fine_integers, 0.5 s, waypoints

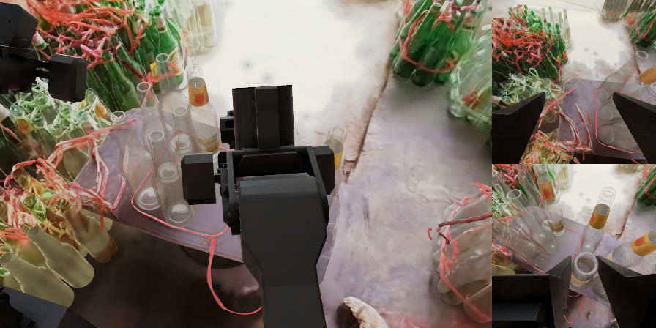R 288 -118 250, 64 25 -73, 36 -93 0, 26. L 357 233 282, 76 0 -65, 2 -100 1, 86. Camera -13 -195 696, 55 16 -82, 29 -96 0
28780,-11758,24981,-27494,-5176,-10972,2567,35738,23294,28171,28510,327,13085,8587

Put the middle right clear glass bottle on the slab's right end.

28848,-11782,23936,-27526,-5075,-10992,1577,35735,23294,28168,28512,321,13087,8600
